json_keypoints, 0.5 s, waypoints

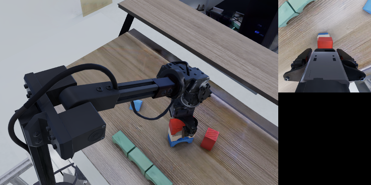R 320 -46 90, 1 -1 -100, 59 81 0, 55. Camera 38 -180 589, 43 43 -79, 71 -70 0
{"arm": {"points": [318.8, -45.7, 210.1, 297.3, -76.8, 90.2, 341.8, -15.9, 90.1]}}

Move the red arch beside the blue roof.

{"arm": {"points": [319.2, -46.1, 200.2, 313.3, -54.1, 80.2, 325.1, -38.0, 80.2]}}
